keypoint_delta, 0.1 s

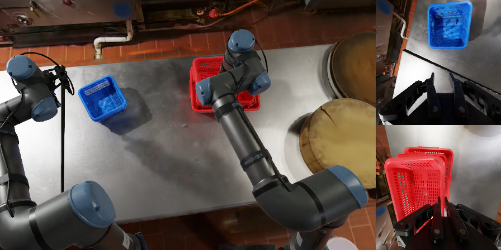R 189 1014 532, -1 100 2, 11 2 -99, 12. L -485 1042 474, -8 99 12, 51 15 -85, 42. Camera 1255, 4 94 34, 100 -4 0

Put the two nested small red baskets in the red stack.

R526509516504501488499500512 L500500500497499503502501496
